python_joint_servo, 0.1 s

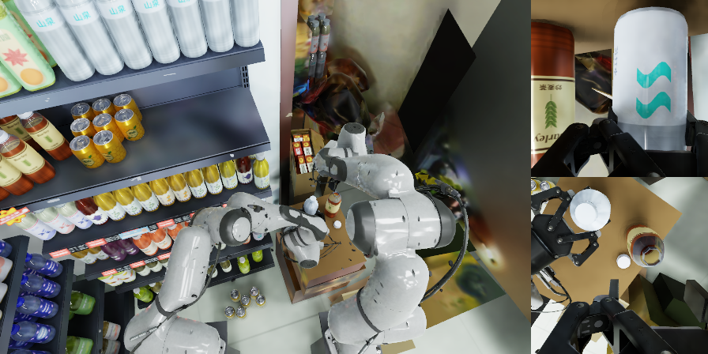R joints -1 13 -5 -123 1 134 129, 555 -328 -344, -3 -1 -100, 70 -72 -1, 69. L joints -16 68 -37 -101 150 112 -139, 549 -226 -540, 90 -20 -38, 23 97 3, 60. Camera -86 8 740, 55 -2 -84, -8 -100 -3
right.servo_j([-0.013, 0.227, -0.082, -2.146, 0.010, 2.344, 2.248])
right.gripper.move(0.069)
left.servo_j([-0.276, 1.193, -0.647, -1.763, 2.620, 1.957, -2.426])
left.gripper.move(0.060)

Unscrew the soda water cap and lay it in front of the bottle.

right.servo_j([0.023, 0.232, -0.059, -2.208, 0.020, 2.434, 2.306])
right.gripper.move(0.068)
left.servo_j([-0.306, 1.183, -0.619, -1.729, 2.723, 2.030, -2.481])
left.gripper.move(0.021)
